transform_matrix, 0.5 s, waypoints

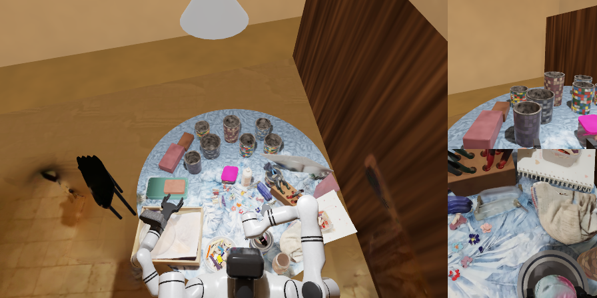R 260 -99 180, 13 -22 -97, -85 -53 1, 57. L 423 317 235, 92 -27 -28, -28 -96 1, 62. Camera -96 50 1432, 56 2 -83, 2 -100 -1
right matrix: 0.511 -0.850 0.131 0.260 -0.820 -0.527 -0.223 -0.099 0.259 0.006 -0.966 0.180; gripper: 0.057
left matrix: 0.271 -0.280 0.921 0.423 -0.072 -0.960 -0.271 0.317 0.960 0.007 -0.281 0.235; gripper: 0.062

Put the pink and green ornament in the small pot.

right matrix: 0.509 -0.851 0.132 0.260 -0.822 -0.526 -0.220 -0.107 0.257 0.004 -0.967 0.168; gripper: 0.016
